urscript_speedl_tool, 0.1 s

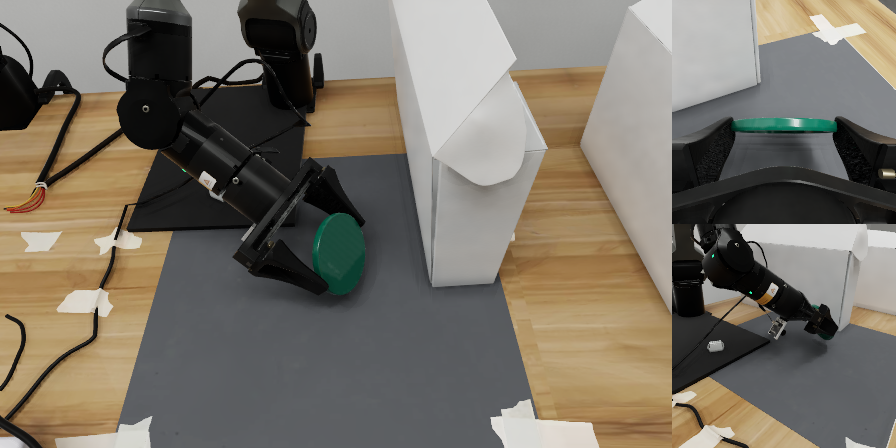R -34 389 286, 73 57 -38, -42 -6 -91, 86. Camera 446, -6 77 64, 100 8 0

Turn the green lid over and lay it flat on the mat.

speedl(in_tool([-0.076, -0.003, -0.001, 0.06, -0.55, 0.01]), a=5)
rq_move(39)
